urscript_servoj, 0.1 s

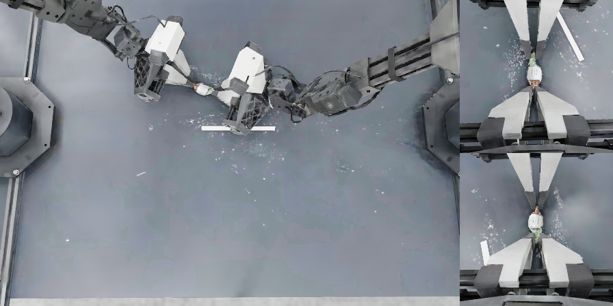R joints -4 28 30 33 -30 -20, 75 38 14, 29 79 -54, 94 -35 0, 6. L joints 33 13 47 86 -33 -42, 99 103 15, -24 -67 -70, -94 33 1, 3. Camera -235 16 815, 23 0 -97, 0 -100 0
servoj([-0.0742, 0.4886, 0.5235, 0.5710, -0.5291, -0.3577]) # right
rq_move(231) # right
servoj([0.5741, 0.2305, 0.8237, 1.5008, -0.5802, -0.7276]) # left
rq_move(241) # left

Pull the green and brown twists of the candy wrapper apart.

servoj([-0.0744, 0.4809, 0.5274, 0.5775, -0.5259, -0.3639]) # right
rq_move(255) # right
servoj([0.5720, 0.2190, 0.8302, 1.5180, -0.5737, -0.7497]) # left
rq_move(255) # left
